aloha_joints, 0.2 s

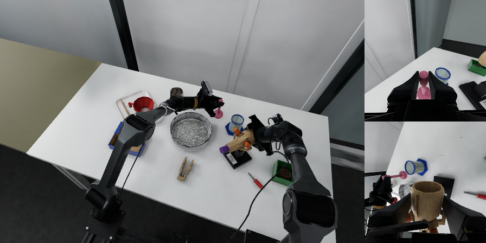R joints 9 102 -78 26 49 37, 419 -165 169, 35 36 -87, -59 -64 -50, 64. L joints -14 139 -108 80 -41 -65, 578 0 148, 54 -80 -28, -83 -56 1, 21. Camera -109 -50 928, 55 19 -82, 33 -95 -1
[-0.240, 2.434, -1.877, 1.400, -0.715, -1.133, 0.21, 0.155, 1.785, -1.366, 0.462, 0.847, 0.641, 0.64]

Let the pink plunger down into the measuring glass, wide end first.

[-0.297, 2.323, -1.922, 1.530, -0.614, -1.349, 0.08, 0.155, 1.785, -1.366, 0.462, 0.847, 0.641, 0.52]
